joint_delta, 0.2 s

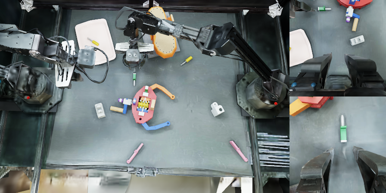R joints -22 53 -45 28 93 -112, 107 64 39, -50 0 -87, 1 100 -1, 33. L joints -2 -38 38 1 69 -3, 3 241 199, 0 -32 -95, -100 0 0, 24. Camera -284 22 937, 28 0 -96, 2 -100 1

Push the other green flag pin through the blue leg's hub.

R502503498501502499501 L500500500500500500501
